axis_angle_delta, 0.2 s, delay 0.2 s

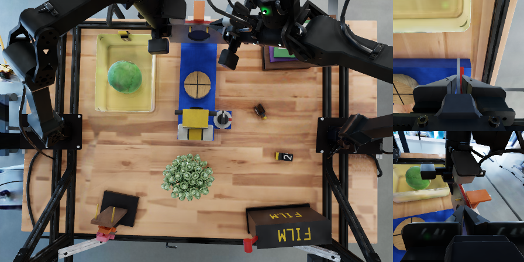R 264 -36 216, 36 77 -53, 93 -30 19, 0. L 298 94 110, -1 -21 -98, 100 -2 -1, 5. Camera -14 -5 737, 3 2 -100, 2 -100 -2

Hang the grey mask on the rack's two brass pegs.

right position: 0.0 0.0 0.0; rotation: -0.78 0.62 -0.07 0.1
left position: -1.5 0.1 0.0; rotation: 0.23 0.09 0.97 0.3; gripper: 0.0
